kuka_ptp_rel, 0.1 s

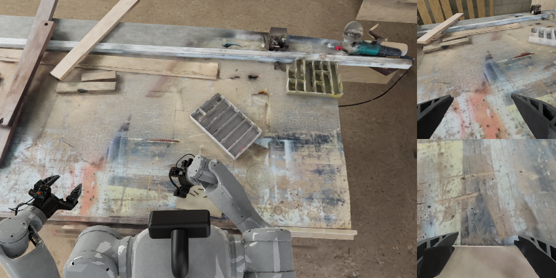R joints -86 -76 55 -112 -49 53 78, 292 43 31, 8 45 -89, 98 -22 -2, 79. L joints 132 -74 -149 -122 -11 28 -68, 258 412 177, 77 -28 -57, -36 -93 -3, 79. Camera -27 -46 1275, 37 -2 -93, -2 -100 2

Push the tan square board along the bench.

R: PTP_REL {A1 0.28, A2 -0.04, A3 -0.55, A4 0.10, A5 -0.41, A6 0.37, A7 0.06}
